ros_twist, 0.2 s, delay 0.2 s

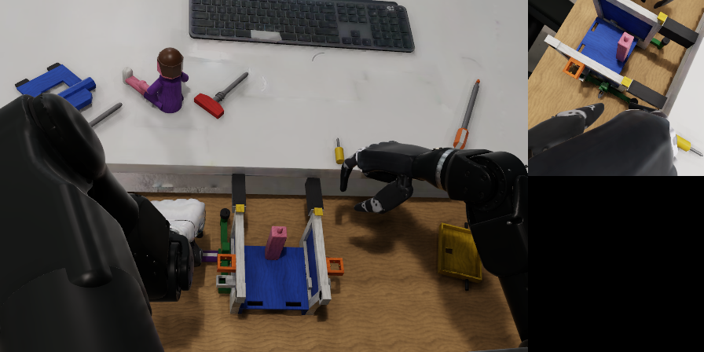R 468 -43 27, -20 43 -88, 86 50 5, 28, tips -22 91 167, -23 139 175, -27 102 120, -46 104 116, -64 103 111. L 428 170 -63, 7 -30 -95, 100 7 5, 20, tips -5 94 164, -5 136 174, 7 99 121, 26 105 118, 44 109 116. Camera 8 192 713, 57 -13 -81, -2 -99 14

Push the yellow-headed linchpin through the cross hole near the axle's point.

right_twist: {linear: {x: 0.033, y: 0.002, z: 0.045}, angular: {x: -0.26, y: -0.42, z: 0.42}}
right_gripper: {position: 0.035}
right_thumb: {thumb_x: 0.000, thumb_y: 0.000, thumb_z: 0.000}
right_index: {index_x: 0.000, index_y: 0.000, index_z: 0.000}
right_middle: {middle_x: 0.000, middle_y: 0.000, middle_z: 0.000}
right_ring: {ring_x: 0.000, ring_y: 0.000, ring_z: 0.000}
right_little: {little_x: 0.000, little_y: 0.000, little_z: 0.000}
left_twist: {linear: {x: 0.000, y: 0.000, z: 0.000}, angular: {x: 0.00, y: 0.00, z: 0.00}}
left_gripper: {position: 0.026}
left_thumb: {thumb_x: 0.000, thumb_y: 0.000, thumb_z: 0.000}
left_index: {index_x: 0.000, index_y: 0.000, index_z: 0.000}
left_middle: {middle_x: 0.000, middle_y: 0.000, middle_z: 0.000}
left_ring: {ring_x: 0.000, ring_y: 0.000, ring_z: 0.000}
left_little: {little_x: 0.000, little_y: 0.000, little_z: 0.000}
